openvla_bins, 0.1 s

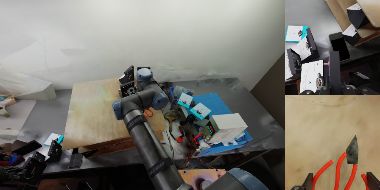R 7 118 812, 0 67 74, 51 -64 58, 85. L -548 347 615, 8 30 95, 98 14 -12, 16. Camera 1002, 0 -67 -74

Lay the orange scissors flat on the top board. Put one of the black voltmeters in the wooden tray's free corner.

128 130 130 128 128 128 132 121 145 141 128 123 123 0
